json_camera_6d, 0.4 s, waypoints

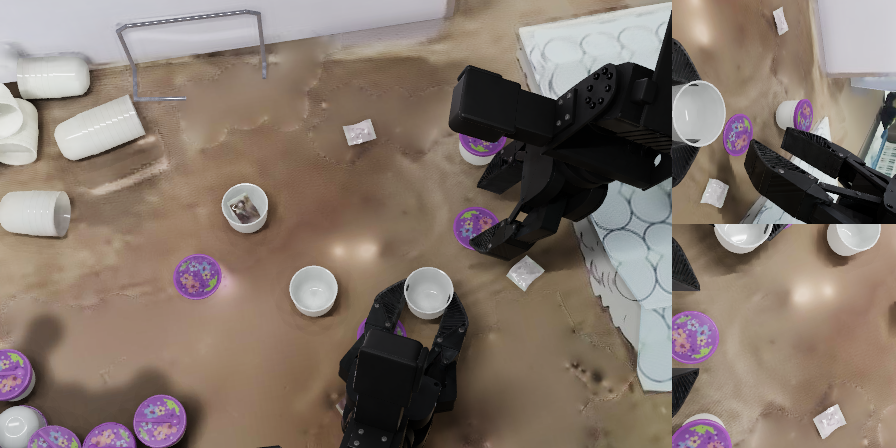R 147 -14 846, -33 30 89, 19 -91 38, 57. L 86 73 830, 32 -62 72, 95 26 -19, 41. Camera 828, 0 -39 -92
{"right": {"position": [0.147, -0.014, 0.846], "rotation": [-0.924, -0.292, -0.245, 0.188, -0.908, 0.375], "gripper": 0.057}, "left": {"position": [0.086, 0.073, 0.830], "rotation": [0.073, -0.743, -0.665, 0.946, 0.263, -0.190], "gripper": 0.041}}

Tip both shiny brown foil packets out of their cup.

{"right": {"position": [0.147, -0.014, 0.846], "rotation": [-0.924, -0.293, -0.245, 0.188, -0.907, 0.376], "gripper": 0.058}, "left": {"position": [0.084, 0.065, 0.842], "rotation": [0.130, -0.721, -0.680, 0.939, 0.311, -0.150], "gripper": 0.038}}
